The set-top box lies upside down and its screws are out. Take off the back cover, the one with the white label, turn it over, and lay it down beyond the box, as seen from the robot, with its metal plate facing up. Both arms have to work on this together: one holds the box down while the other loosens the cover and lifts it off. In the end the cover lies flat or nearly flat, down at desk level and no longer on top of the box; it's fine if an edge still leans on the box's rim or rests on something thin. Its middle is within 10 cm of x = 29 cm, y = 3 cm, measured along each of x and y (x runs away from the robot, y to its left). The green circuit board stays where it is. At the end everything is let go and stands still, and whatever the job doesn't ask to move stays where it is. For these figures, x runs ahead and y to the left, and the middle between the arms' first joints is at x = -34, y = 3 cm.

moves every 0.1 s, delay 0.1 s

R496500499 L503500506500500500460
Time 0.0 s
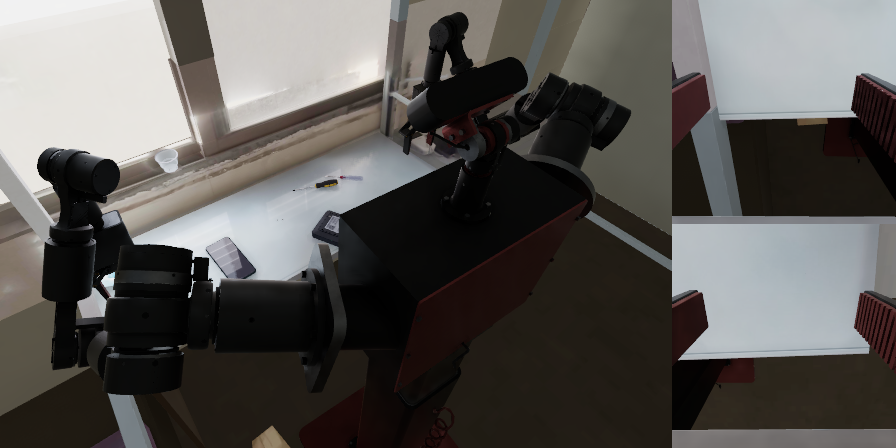C547 R563700517498600499584503555087e611668493 L385696378498600500583502556086e385669333

R492499497 L507500511500500500460
R482498492500503500500 L514499524500500500463e493488512
R474497488500506500500e485493503 L520499535500500500483e492484519
R463497483500509500500e477492500 L528499546
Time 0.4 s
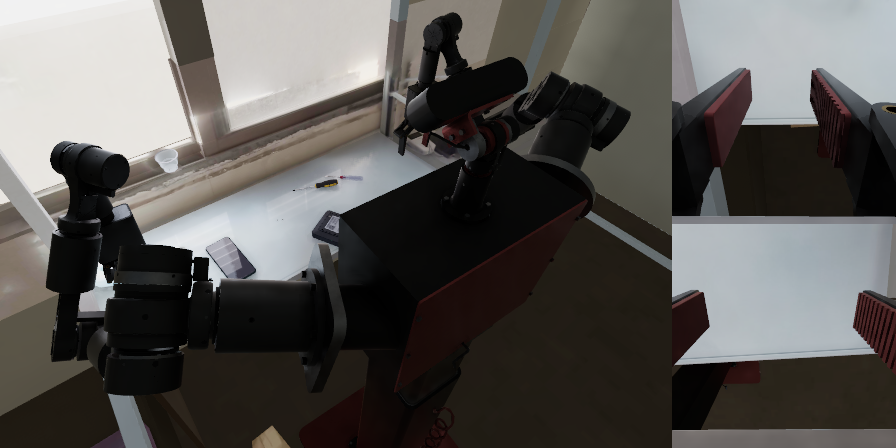C547 R556699514497600498587503549087e605667492 L390697387498600500582502557036e386667338

R458498480501510499500 L537500555501500499505
R455500474500513499500 L544502558505499496500e514494536
R455501471500514500500 L547502557508497493500e514497526
R457503468500514500500e466500482 L550504552511494490500
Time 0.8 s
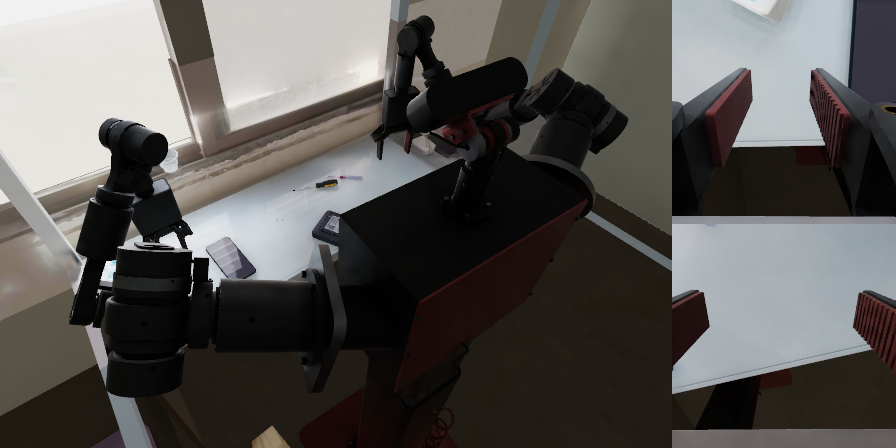C547 R538700505499600499595502530087e592666489 L407697409504600506580493559039e391665349

R459505467500515500500e469499481 L555505550515493488500
R462507465500514500500 L558508545516492487500
R463508462500514500500 L561510540516492486500
R465510460500515500500 L565512533515492486500
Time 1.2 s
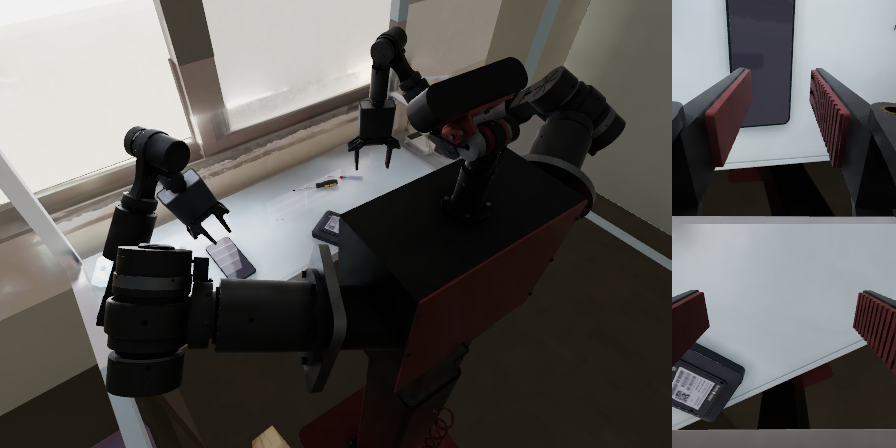C547 R522703492499600500600501506087e579667479 L431700429520593530568465564039e401674348

R467511459500515500500 L567513529515492486500
R470513458500515499500 L570515522515492486500
R472514457500515499500 L571516516515491486500
R476513458499514500500e485504469 L568516508515492486500
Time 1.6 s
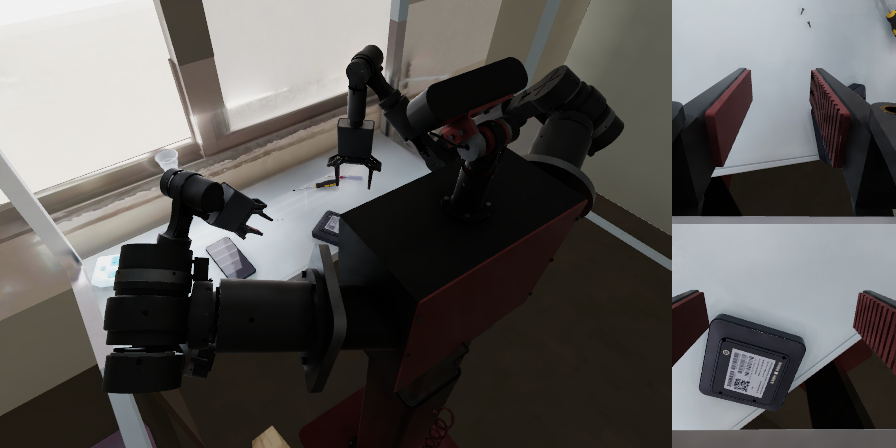C547 R509708476500600500598500480087e569669466 L458705440531578554550438561039e418687332

R479513461499513500500e489504472 L565516503515492486500
R484512467500511500500 L555516499513492488500
R487510470500509500500 L549515496511493489500e524500436
R490508476500507500500 L539511495509495490500e506494451
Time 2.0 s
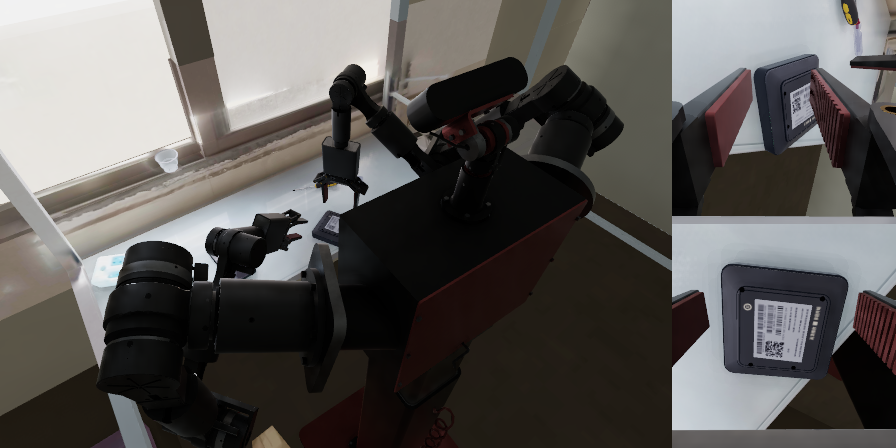C547 R501713463499600500593501463087e564670456 L480709442536558573529419550039e436693307

R493507481500506500500 L530512493507498494500
R496504488500504500500e499498501 L519508495504498496500
R498502492e500497508 L514505497502498497500e494497489
L508502498e487498498
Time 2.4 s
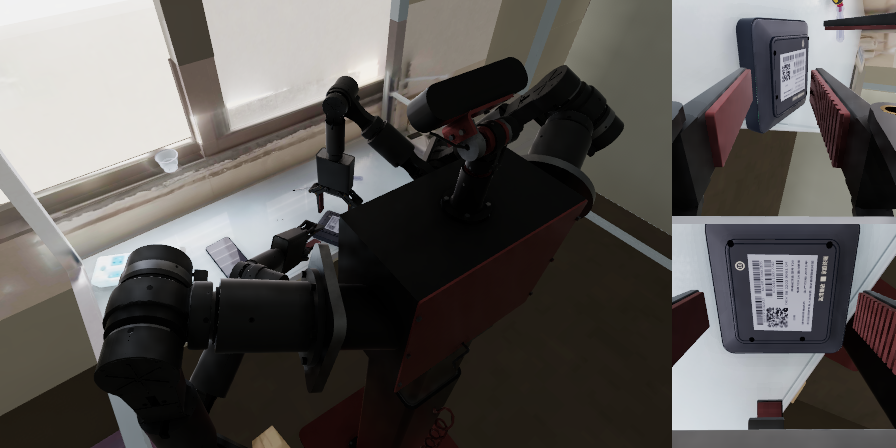C547 R498716457500600500590500456087e563671452 L489713440537550578521414546039e438691294

L503502498
hold
hold
L502500499
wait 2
R500505501 L505502503
R500510502499500499500 L508504506
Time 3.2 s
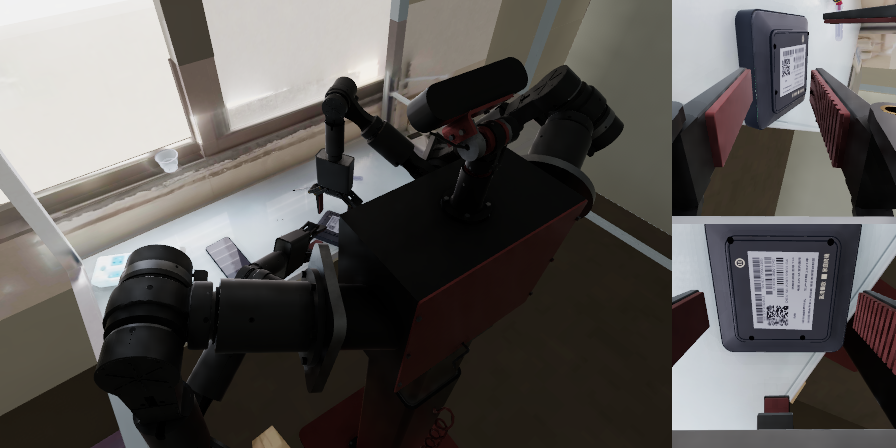C547 R498716457499600500590501457087e564671453 L489714440537551578523414545039e435691295

R501514501 L510506509499500499500e488502515
R501516500 L510508512e483502518
R501514500e508503509 L506509511
R501512500e507502511 L505508509
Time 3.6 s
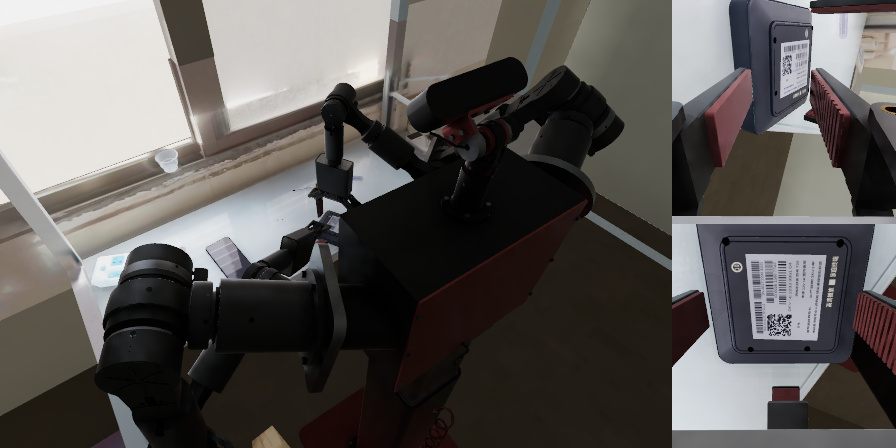C547 R498722457500600499590499456087e565672453 L493717444537551578522414546039e432692299

R501508502 L504505506
R501505501 L503502503e485499508
R501503500 L502501501e485498506
hold
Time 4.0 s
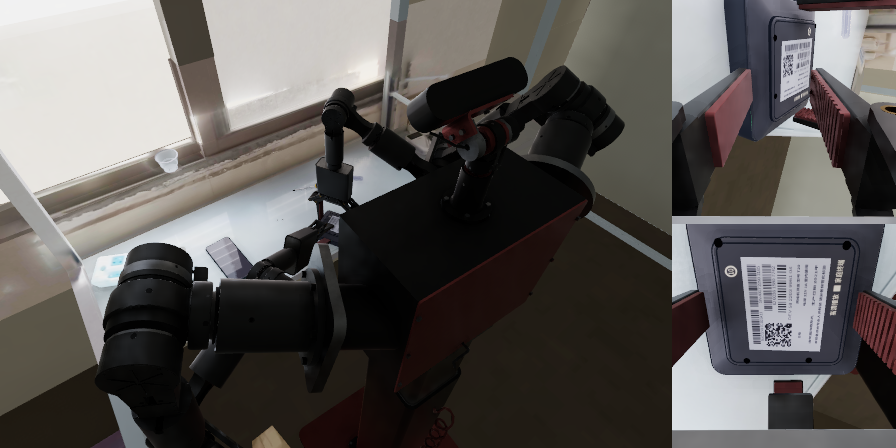C547 R498724457500600499590499457087e567672455 L494718446537551578521414546039e431692302

hold
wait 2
R500501500500500500479 L501500501
R501502499500500500479 L502499503
R501501499500500500483 L502500503
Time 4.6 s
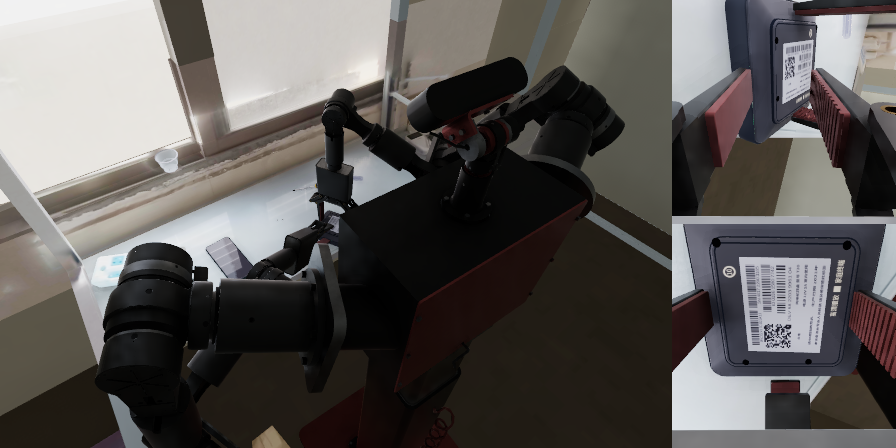C547 R498724457500600499590500457078e567672456 L494718446538550578522414546039e429691303

R501501500500500500489 L502501503e489499506
R501501500500500500489e502498508 L501501502e486498506
R500501500500501500489e501497509
hold
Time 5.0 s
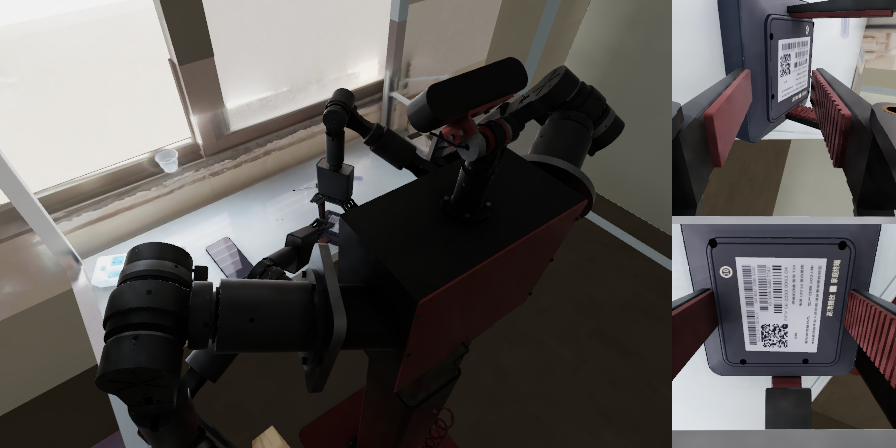C547 R498724458500600500590500457077e568672457 L495718447537550578521414546040e427691305

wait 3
L500500499
L500500498501500500500
L498501498
L497502499e490498500
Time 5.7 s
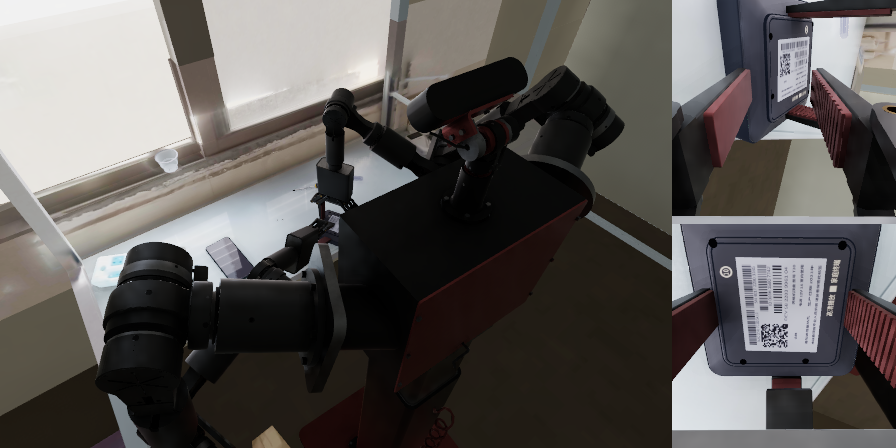C547 R498724458500600500590500457077e568672458 L495718447538550578521413545040e426691305

L498502501e490498504
L500502502
L501501502
hold
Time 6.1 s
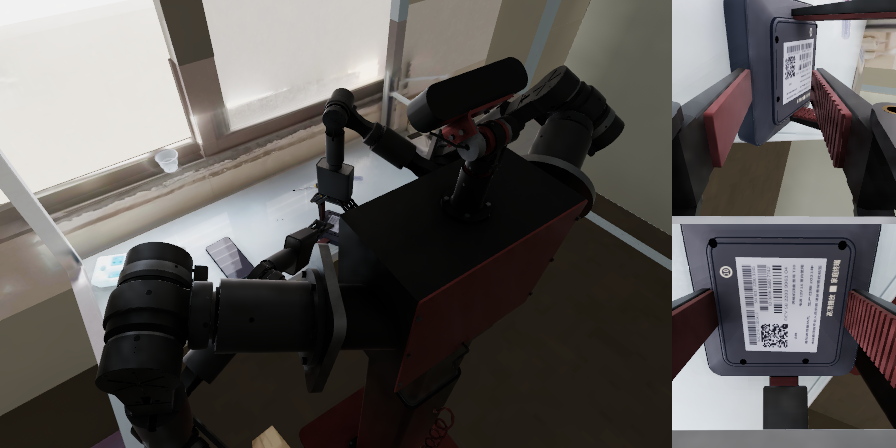C547 R498724458500600500590500457077e568672458 L494719447538550578522413545040e424691305

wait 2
R501499499498500501490
R501498499495500502490
R501497499493500502490
R500496500493500502490
